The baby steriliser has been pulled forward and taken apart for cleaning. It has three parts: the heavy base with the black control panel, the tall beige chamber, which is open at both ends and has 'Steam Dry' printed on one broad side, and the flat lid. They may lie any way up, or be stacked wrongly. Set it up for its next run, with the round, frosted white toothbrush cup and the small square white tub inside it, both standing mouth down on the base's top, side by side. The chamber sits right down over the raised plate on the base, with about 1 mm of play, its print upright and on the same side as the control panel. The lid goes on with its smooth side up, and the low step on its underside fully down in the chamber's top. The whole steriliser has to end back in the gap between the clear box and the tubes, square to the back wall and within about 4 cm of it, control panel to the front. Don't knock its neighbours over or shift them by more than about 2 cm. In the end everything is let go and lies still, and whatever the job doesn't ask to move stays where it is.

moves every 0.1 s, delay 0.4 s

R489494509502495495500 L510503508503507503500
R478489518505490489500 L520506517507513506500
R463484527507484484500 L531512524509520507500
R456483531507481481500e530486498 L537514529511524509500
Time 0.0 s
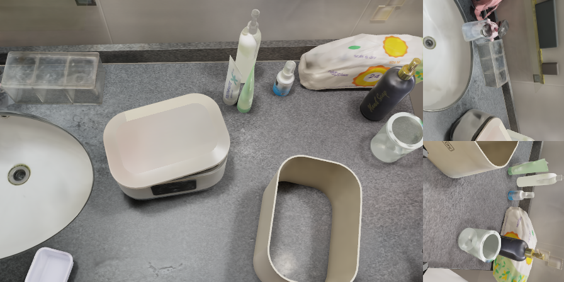C566 R612667285472558577592495538107e582653175 L393640278526560576595498469106e408646176

R450483535508478479500e541483504 L541516530511526511500
R448487533506476478500 L543517531511527512500
R448491533506475479500 L542517530510528513500
R448491535506475479500 L540516529510528514500
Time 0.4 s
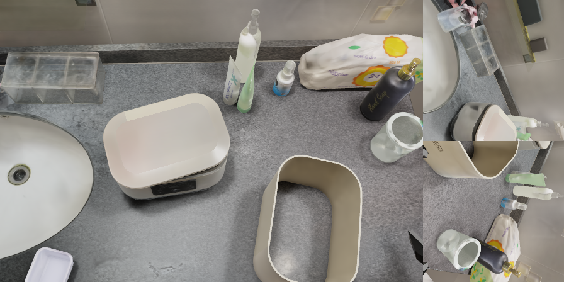C566 R603661294470556577583476550107e586651176 L401642286537554576585513449106e409646176

R451495534505475479500 L538514526511528515500
R451496533505473479500 L537514525511527516500
R454497531505473480495 L535513523511526516477
R456497530504473481495 L535512520511526517477
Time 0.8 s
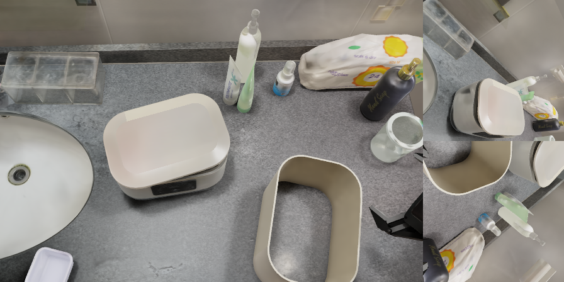C566 R583656307464559572551448568107e604645184 L417648299554552566555537425106e401644182

R458497528504472482474 L532512518511526518460
R460496527504472482477 L531512516511526518474
R462496524504471483463 L529511514511525519480
R462494524505471484476 L529511512512524520492
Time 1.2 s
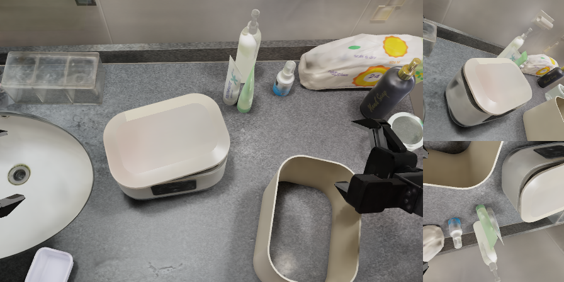C566 R561656320455566560501433575103e621636210 L433653310564558550507560420088e389638200

R464494523505471486482 L528510511512523521500
R463494521505470488493 L528509510511523522500
R466496520505470489500 L528507509509521522500
R467499518505470489500 L529506508508520521500
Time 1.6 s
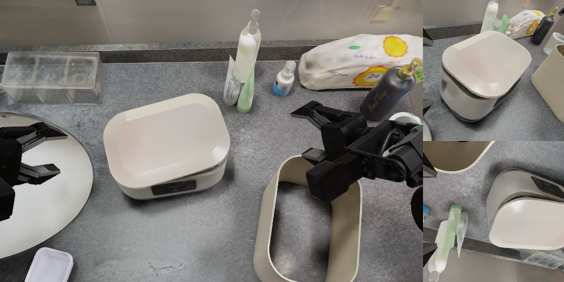C566 R545656327451575544455435561064e623629236 L445659316561570536462567436059e383631219

R468503517506470490500 L525504506507517518500
R469506515507470491500 L521503505505513515500
R471510513507471491500 L512501503503507508500
R472512512507472492500 L506499502501502502500
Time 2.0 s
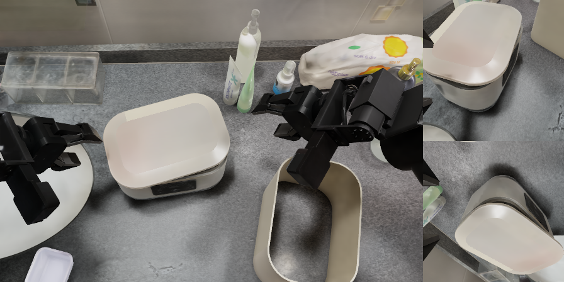C566 R530657333448582526424442530058e610631257 L455664319545585528425553461058e386632235

R476511510506477493500
R482509509505481495500
R490503506503490497500
R497498503
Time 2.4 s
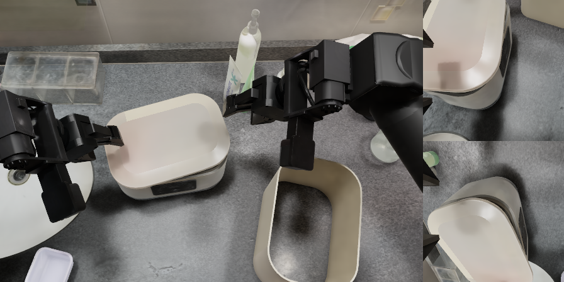C566 R520661336450585514413450493058e597628272 L460665320537589527415544472058e391634244

R500498501
hold
hold
hold
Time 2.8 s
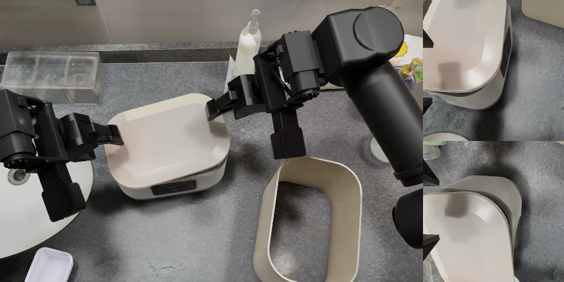C566 R514664338453588508414456472058e585623281 L460664320537589527415544472058e391634244

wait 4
R500505500 L501505500
R499510500 L501510500
R498513498 L502514499
R498517496 L503515499
R499517496 L503514498
R498516496e503503497 L503514498
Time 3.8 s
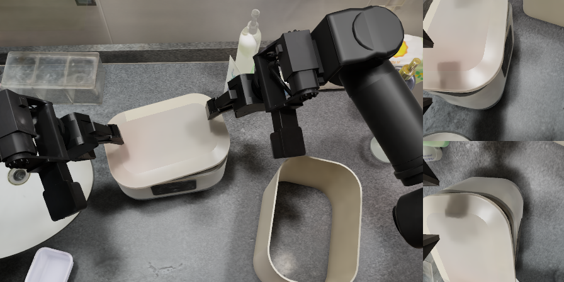C566 R514665339453588509414457472058e585623281 L460665321536589528415544472058e392635244

R499511496e504500498 L501509499
R501505498 L501504498
hold
hold
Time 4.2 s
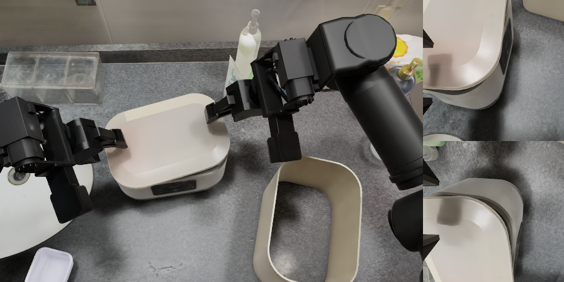C566 R513670338453588509414457472058e585625280 L461671321536589528415544472058e392636244

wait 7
R497502500499500501500 L502501501
R495503499 L505502501
R493505499 L508503502
R491506498 L509504503
R491506496 L508503503
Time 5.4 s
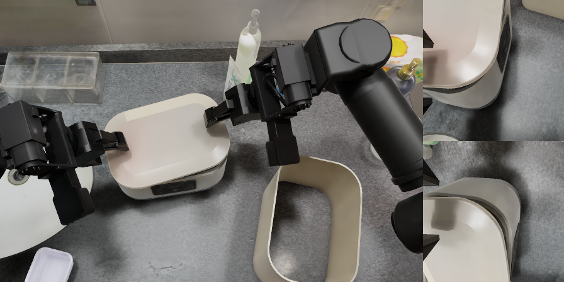C566 R512672338452587508415456472058e585625280 L461672321537589527415544472058e393637243

R493506495 L507502502
R495506496 L505501502
R495505495e502499500 L505500502
R495501493e504498499 L505495501
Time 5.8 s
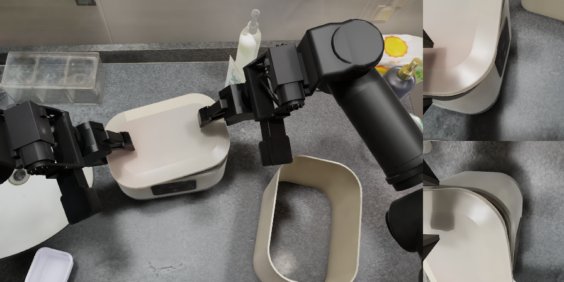C566 R509672338452587508415456472058e584626281 L465674321537589527415544472058e395639244

R496493493 L505490500
R494486485500502501500 L503485493500504498500
R493484475500504501500 L501483487500507498500
R491491457500507502500 L497486478501510499500
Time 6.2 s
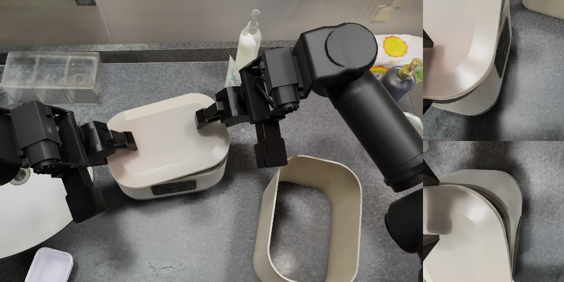C566 R509674337453588508414457473058e585626280 L465674322535590527414543471058e395639245

R491495446499510502500 L496489471501512499500
R489499436499511502500 L496494466500514499500
R489501434499511502500 L496497464500514499500
R488503432499511502500 L497500463500514498500
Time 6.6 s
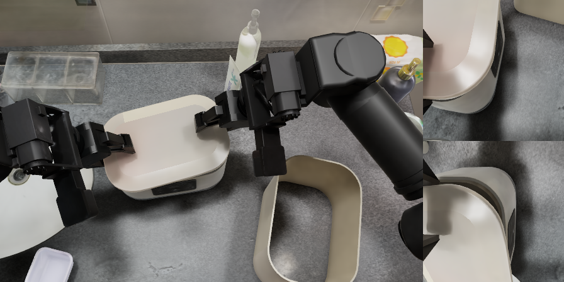C566 R508668330455588514412458480059e591629274 L464669317538589524412543478058e393637244

R488504433499512502500e506532455 L497502462499515498500
R487508434498512503500e500533454 L498506462499515498500
R486511435498512503500 L499509463499515499500
R486519438498512503500 L500517466499515499500
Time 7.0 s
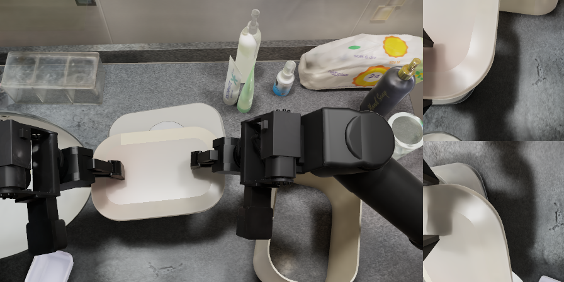C566 R507667310458588522409458495059e600639261 L461668305541590518410542493059e388633239

R485525440498511503500 L501523469499514498500
R487536450497509502500 L503534475499511497500
R488544458496506502500 L504541480499509498500
R492548473497504502500 L506543485498506498500
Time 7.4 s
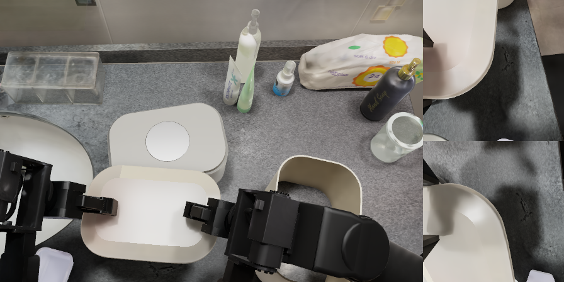C566 R505672285464587532411457515059e602651242 L459673290543590508410541515059e385631233

R495547482498502501500 L507542489497503497500
R497538490 L508533493498501496500
R497529492 L508525494498500497500e506508495
R497514495 L508511496499500497500e499499500
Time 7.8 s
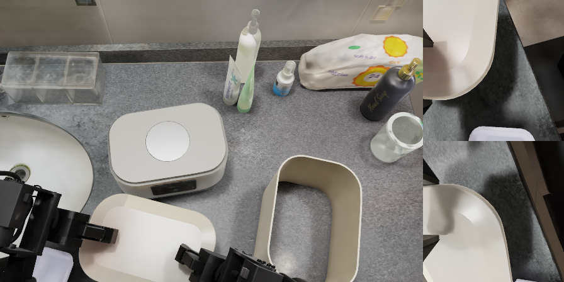C566 R502685272466587535414456525059e600656227 L458687283543590503412540526059e387636230

R497504495 L507502496499501498500
R496499497 L507497498
R496499497 L507497498
R496499497 L507497498
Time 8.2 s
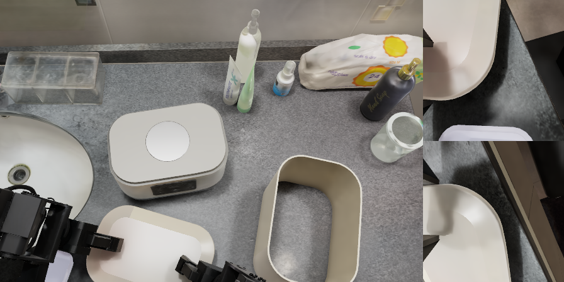C566 R502699270467588535414457527059e601657221 L458700282543590502413542526059e391643227

R496499497 L506497498
R496499497 L506497498
R496499497 L507497498499500497500
R496499497 L507497498499500497500
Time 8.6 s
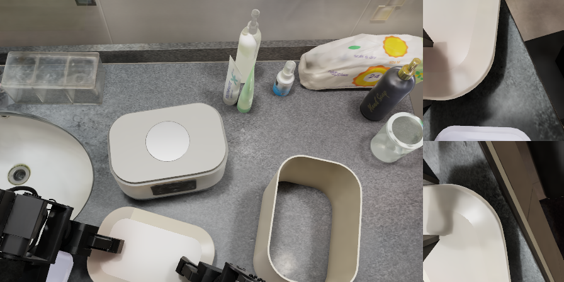C566 R502700269467588535414457527059e601657221 L458701281543590502413542526059e391642227

R496499497 L507497498
R496499497 L506498497
R496499497 L506498497
R496498497 L506498497
R496498497 L506498497
R496498497 L507498498
R496503497 L507502498
R497507497 L507507498
R497512496 L507510497
R497513496 L508510497e498498502
R498511496 L507509497e496494503
R498509496 L505507497
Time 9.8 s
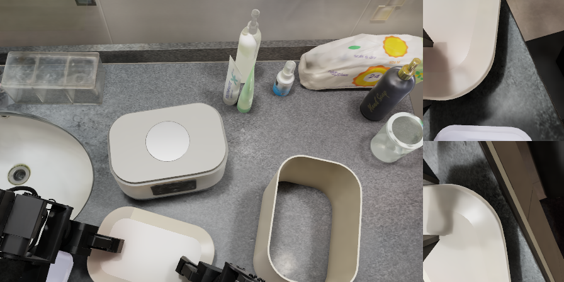C566 R502701270467588535414457527059e601657221 L458702282544590502413542526059e391642227

R499505495499499502505 L504503498499501498505
R501503495499499501505 L502500499499501498505
R503499495499500500508 L500498501500500499507e493491504
R504497495499500500505 L496496503500500500505e491487505
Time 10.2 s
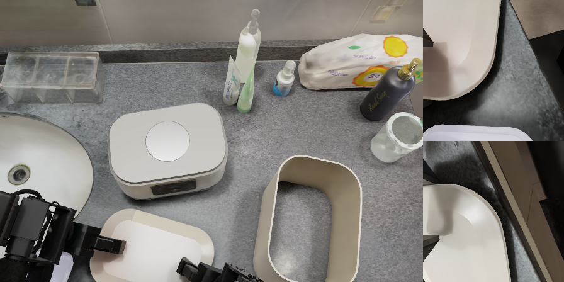C566 R502705270467588535414457527059e601656220 L458706282544590502413542526059e391642227

R505496496499500500505 L495495502
R506497497 L496495503
R504499497 L497497502
R502500497 L499499501
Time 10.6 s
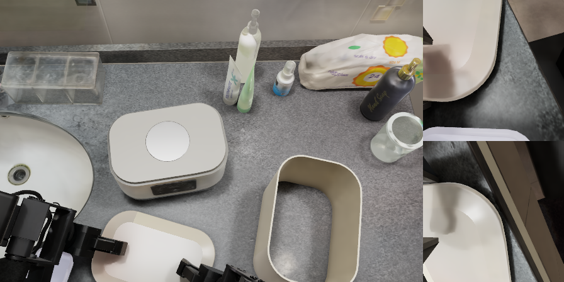C566 R503706269465587534414456526066e602656220 L458706281546589501414544526066e390641227

R501501497
R501501497
R501502497
R501502497
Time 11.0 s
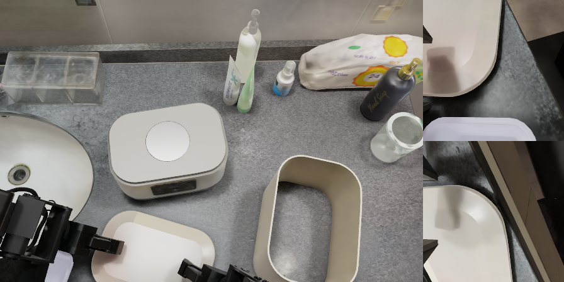C566 R504704269465587534414456526069e604655219 L457705281546589500414544527067e388638228

R501501498
hold
hold
hold
hold
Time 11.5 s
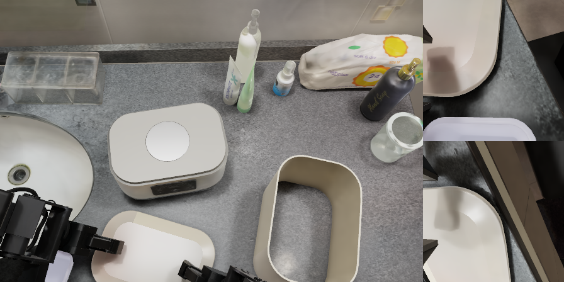C566 R504704268465588534414456526069e604655219 L457705281546589500414544526067e388638228

R501488502 L499490501499497498500
R501475504501500501500 L498481500498495496500
R501458510501500503500 L494476500495489492500
R503448515501501503500 L493474498492485487500
R508440523501504504500 L489476497490480483500
R513439526500507505500 L487479496488477481500
R523443532498513507500 L485484493486477481500
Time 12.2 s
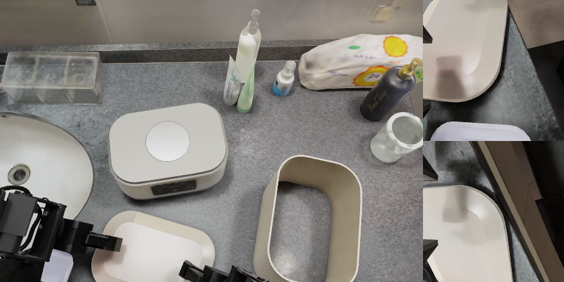C566 R505698267465588532414456527069e604654220 L457699282551586501415549520067e386635226

R530448533495518508500e507493509 L483487492486477481500
R541457534493522508500e511490504 L482491491486476481500
R545462535492524509500 L482494490486476480500
R553474533490524508500 L482496490486475480518e507506459
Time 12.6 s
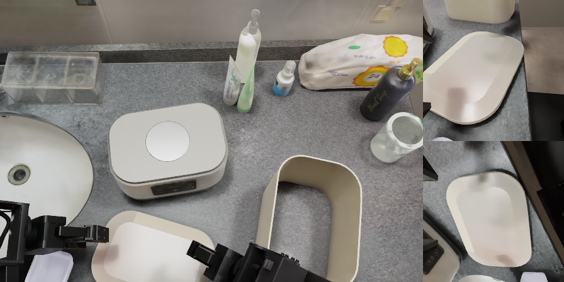C566 R510674276462587532421452539069e607652226 L454687281573567510434574485067e379625215

R555480533489524508500 L481497490486475480518e509506459
R560488533488523506500 L481499489486475480527
R561492532489522506500e522476495 L482501488487476479518
R563497531489521505500e523473496 L482503488487476479513
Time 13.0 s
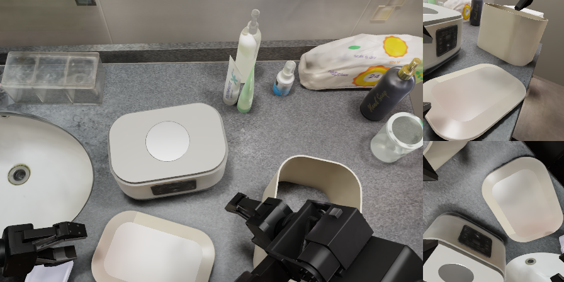C566 R527660289462587531444452567069e612647228 L448682279585546527470583454072e379622201

R565500530488520503500 L482506488486476479505
R563504529488520502500 L484509486486476479500
R562506530488520502500e514477507 L485511485486476479500
R561507531489519501514e517470513 L486512485486476479500
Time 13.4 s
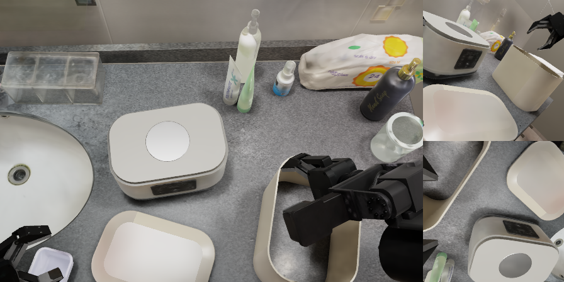C566 R547656300463589526468461586069e618641226 L442680276583528548509578438099e384624188

R563508531489519498514 L487514485486476479500
R559513529489519497527 L489516484486476479500
R557515530489520496520 L491517484487476479500e525504472
R555519531489520494520e501481532 L493517484487477480500e526504473
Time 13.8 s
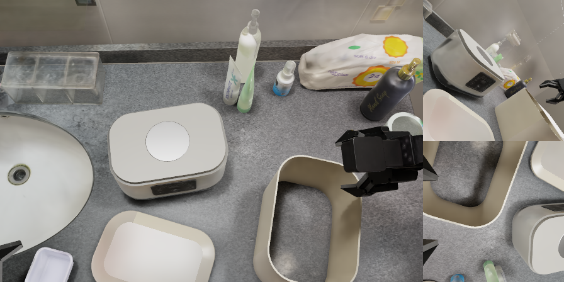C566 R574660314467593518498480598073e623633229 L435683271567512574558554439102e392626175

R553521532489520492511e497483538 L495517485488478480500
R550524532490519489506 L497515487490482483500
R541528532492518489500 L499513489491485486500
R529526527494513490500 L499507494495492493500
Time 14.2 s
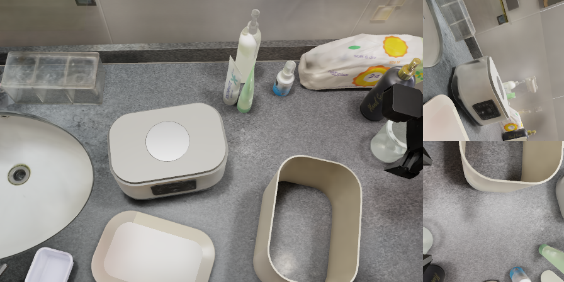C566 R597668325477597510525496597101e624627239 L430689266541510591588522458102e400627166

R523522523496510491500 L501502497499498498500
R511510514498505495500e492495518
R502501506e499493507
R502495504
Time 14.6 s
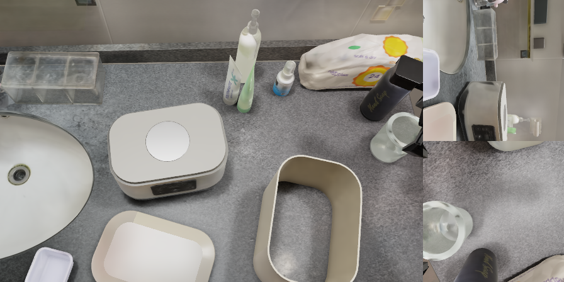C566 R614678336493600502546501589106e620625250 L429693263525513596597501475102e406627161

R501497503
R500498503
R500498503
R500498502
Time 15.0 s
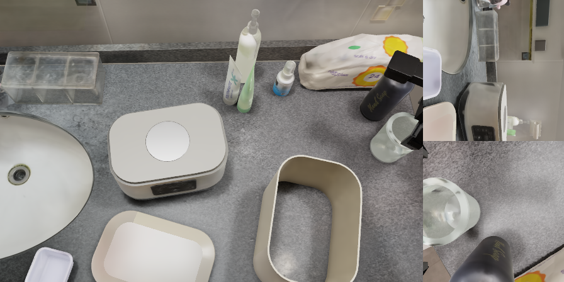C566 R618683340500600499552501586106e616625257 L429693262524514596597500476102e407627160

hold
hold
hold
hold
R499509500 L501506503
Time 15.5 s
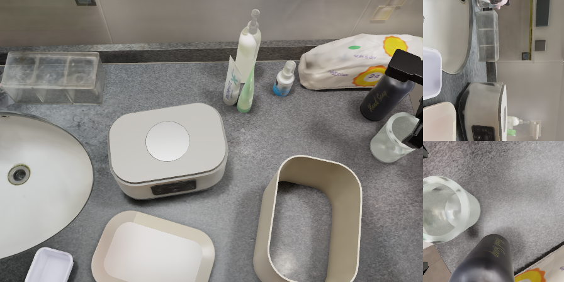C566 R618682340500600500552500586106e615625257 L429693262524513596597500476102e407628160

R498519500 L503512507
R498528498 L504517511
R499533496 L504520513
R500528495 L504519514
R500523495 L504518513
R500513497 L503514511
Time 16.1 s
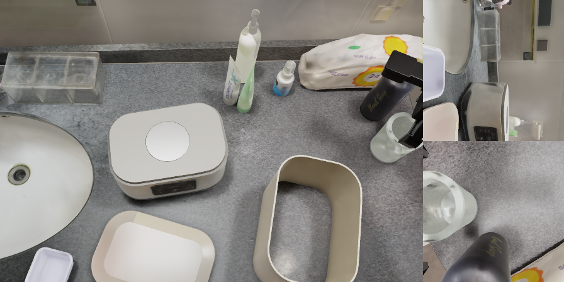C566 R617687342500600501551499586106e614626258 L430697264524513596597500476102e408632162

R500507497 L503510508
R500503497e504496498 L502505504
R500503497e504496498 L501502501
R502499499
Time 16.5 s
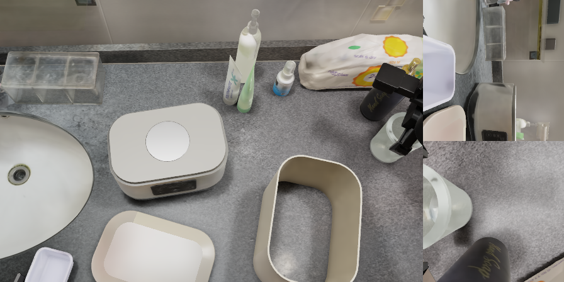C566 R617695341500600500551500586106e612629258 L431704269524513596597500476102e411638165

hold
hold
hold
hold
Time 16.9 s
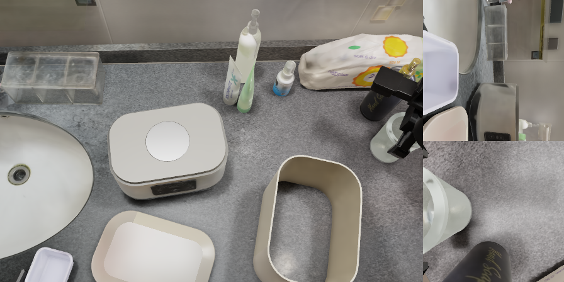C566 R617696341500600500552500586106e613628258 L431705270524513596597500476102e411640167

hold
hold
hold
hold
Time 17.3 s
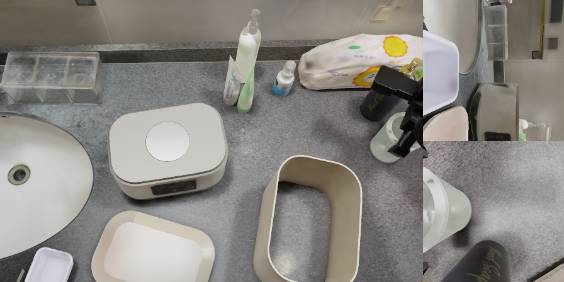C566 R617696340500600500551500586106e613628258 L431705270524513596597500476102e411640167

R501500500501500500460 L500500500499499500460
R501500500501500500460 L500500500499499500460
R500501499500500500460 L499500500500499500460
R500503498499500500460 L499500500500499500460
R500503498499500500460 L499500500500500500460
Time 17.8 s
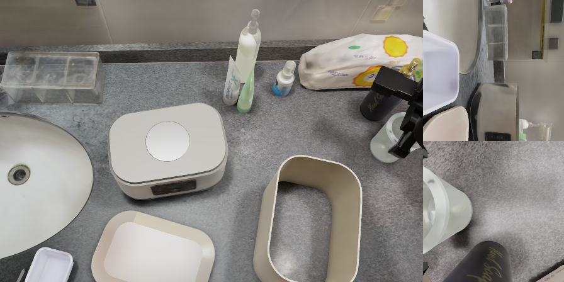C566 R617696340500600500551500586103e613628258 L431706270523514596597500476098e411640166

R500502498500500500460 L499500500500500500460
R499495498 L500493501500500500460
R499488497 L500487501
R499481498 L501480501
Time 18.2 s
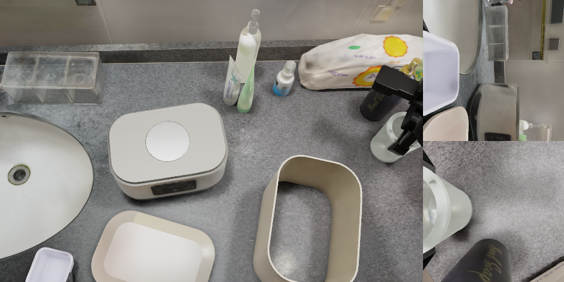C566 R617695341500600501551499586084e613628257 L431705270523514596597500477066e411639166

R500477499 L501479501
R499476500 L501479501
R500476502 L501481500
R500483504 L501489500
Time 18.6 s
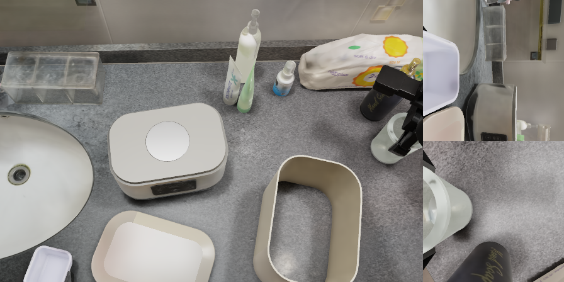C566 R617693339500600500552500586084e614627257 L431702271523514596597500477066e410637165

R501490505e503492502 L500496500
R500494504e502493502
R501494504 Le504501497
R500494504 Le504501497
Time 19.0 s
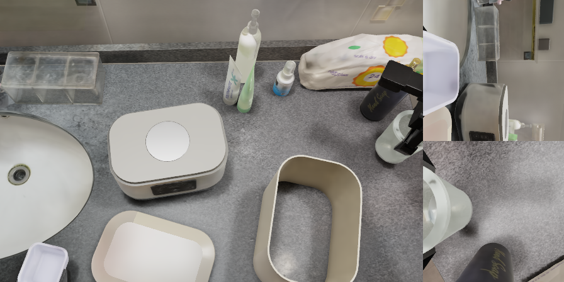C566 R616686338500600499552501586084e617625255 L432694271523514596597500477066e407632163

R500494504
R500495503
R501497502
hold
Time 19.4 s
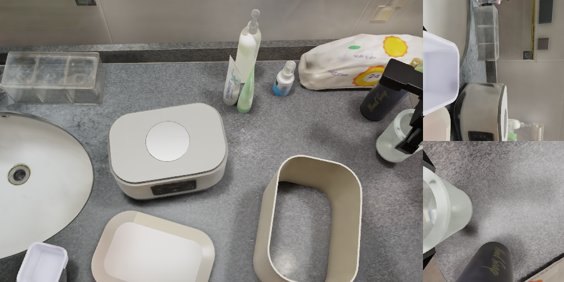C566 R616686338500600499551500586084e617623256 L432694271523514596597500477066e407632163

hold
hold
hold
R496489497500492500490 L503492502503503508490
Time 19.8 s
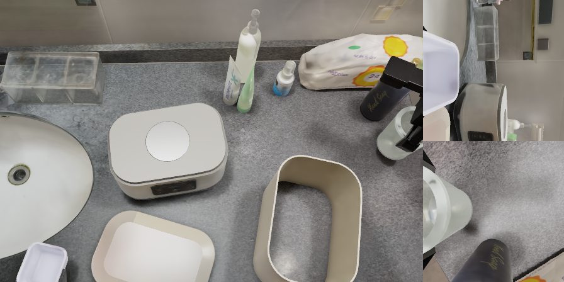C566 R616685339500600501551500586084e618622255 L431694271523514596597500477066e407631162

R491477495501484499490 L505483505507506516490
R485466494506477498490 L506472510511509523490
R480462494510474497490 L507468512513511528490
R476465492514473496490 L509466514516513530490
R470469491517472497490 L511467515517515530490
R466472490519472499490 L512469518519516530490e494502507
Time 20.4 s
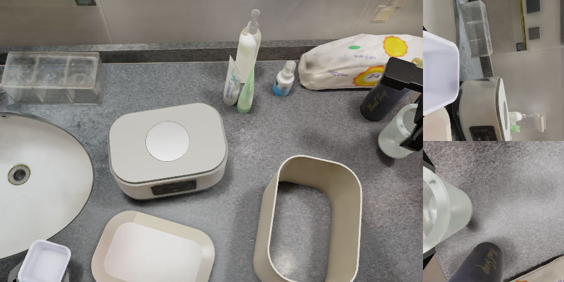C566 R614678338500600503538497593084e621620252 L434690272527512596594517471066e407630162

R463475490520473500490 L512470520520516529490e493506511
R459479489519474502490 L513471522522515527490
R456481489518473503490 L516472523524516527490
R453484490518473505490 L517475524525515526490
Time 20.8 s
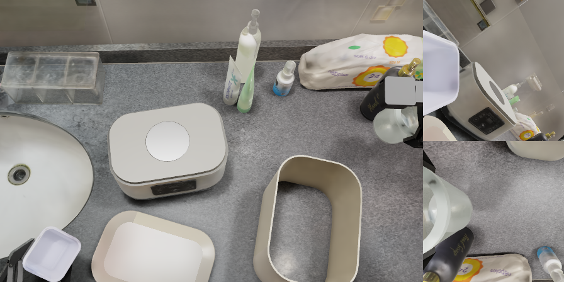C566 R603662337498596527500473596084e630610240 L438678278542508590569561462066e403627163

R451486490517474508490 L517477525527515524490
R448490490515474510490 L519479526528515522490
R446492491515474511490 L518482527529515522490
R444494493514474514490 L520485527530514520490
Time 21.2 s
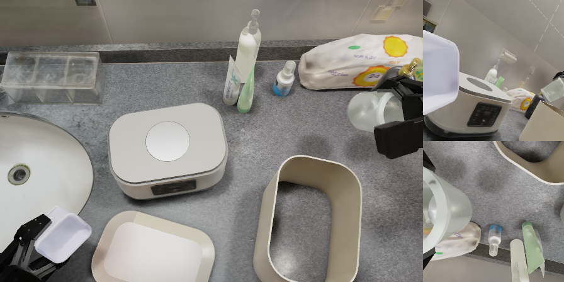C566 R583650334474581553465441573084e635596229 L445667287561504579524594477066e398632172

R442495493512473515490 L520487527531514519490
R441496496511474517490 L521490527532513517490
R439492499511474519490 L521491528533513516490
R438493499509475520490e463571544 L521495527533513514490
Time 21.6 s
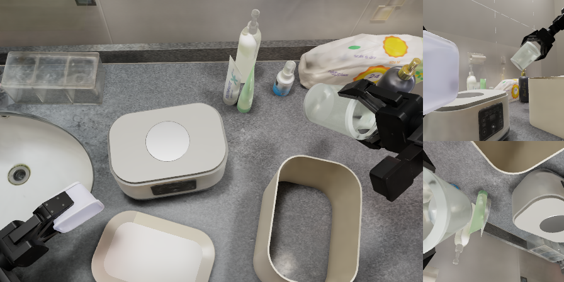C566 R563644330445563554455423544084e634596229 L452661295575499566493599510066e394637184

R437494500507476521490e452565549 L521496528534513512490
R438495502506482522490 L521501527534512510490
R439496502505486521490 L522502527535511508490
R447498500503491517490 L522507527535509506490
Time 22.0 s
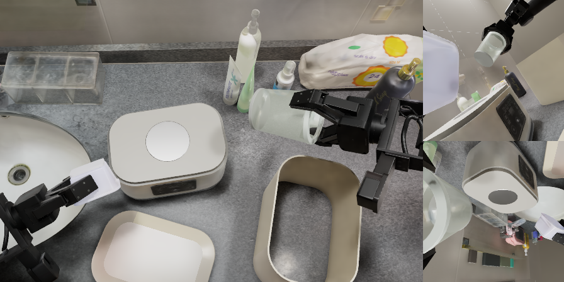C566 R536642326412536530466407512084e625619242 L460658307588494547473575560066e393644203

R455500500502496515490 L523510529534507505490
R476500499501499508490 L521513527527504503490
R492502498 L519513525522502501490
R501502500 L510508515512501500490
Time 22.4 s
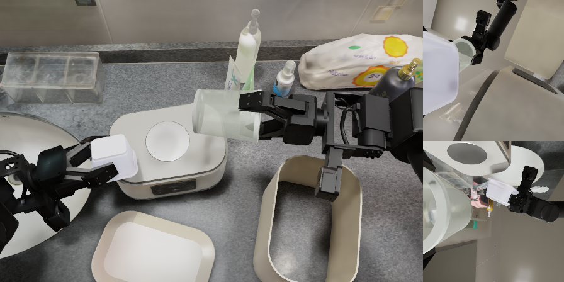C566 R515641326401510513490400501084e609636255 L467660316595490530476537589066e398650218

R500502498 L504502506503500500490
R500502498
R500502498
hold
